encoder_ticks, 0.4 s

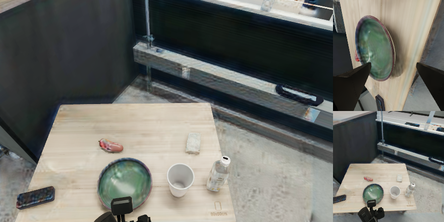R joints 36 75 36 -12 20 113, 298 140 71, 68 6 -73, -73 -7 -68, 84. Camera 99 37 841, 65 -6 -76, -7 -100 3
2453,2903,2454,1914,2281,3336,84

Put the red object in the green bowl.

2483,2834,2465,1826,2300,3362,86
